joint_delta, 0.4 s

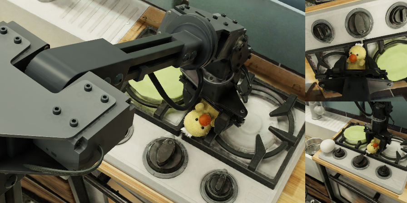R joints -7 14 21 2 51 3, 317 -38 36, 3 0 -100, 22 98 1, 42. Camera -3 -145 590, 45 27 -85, 51 -86 0

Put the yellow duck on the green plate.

R499506501497504501472
